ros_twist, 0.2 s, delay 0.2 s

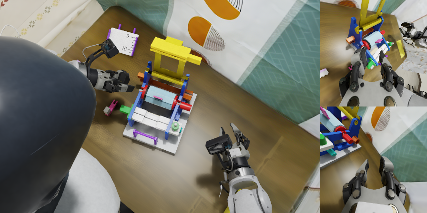R 454 -232 151, 73 64 -23, 66 -59 47, 31. L 390 103 183, 51 -68 -53, -39 -73 56, 32. Camera 113 -203 1105, 28 19 -94, 55 -83 0

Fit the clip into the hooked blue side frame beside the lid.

right_twist: {linear: {x: 0.000, y: 0.000, z: 0.000}, angular: {x: 0.00, y: 0.00, z: 0.00}}
right_gripper: {position: 0.031}
left_twist: {linear: {x: -0.044, y: 0.035, z: -0.054}, angular: {x: 0.44, y: -0.09, z: -0.55}}
left_gripper: {position: 0.033}
